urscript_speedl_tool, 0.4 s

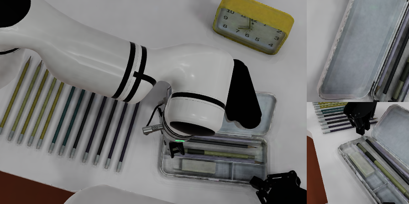R 189 727 95, -59 67 45, 60 0 80, 0. L 27 706 179, -5 99 11, 27 12 -96, 14. Camera 752, 0 94 33, 100 0 0

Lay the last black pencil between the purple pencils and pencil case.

speedl(in_tool([0.000, 0.000, 0.000, 0.00, 0.00, 0.00]), a=5) # right
rq_move(255) # right
speedl(in_tool([0.051, 0.018, 0.010, 0.09, 0.03, 0.80]), a=5) # left
rq_move(198) # left
